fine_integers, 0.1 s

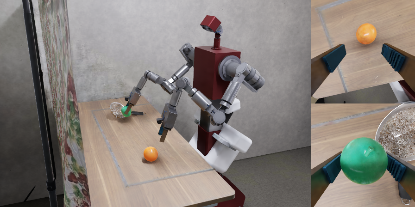R 532 -254 93, 49 -10 -87, -23 -97 -2, 70. L 487 310 150, 30 -8 -95, -26 -97 -1, 73. Camera 996 1615 844, -32 -88 -34, -94 34 0
53154,-25428,9297,29719,-3535,7968,7028,48697,30990,14980,30395,-4019,4903,7272

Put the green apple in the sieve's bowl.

53934,-31418,9369,29488,-5027,7010,6656,48701,31005,14985,30398,-4018,4907,7400
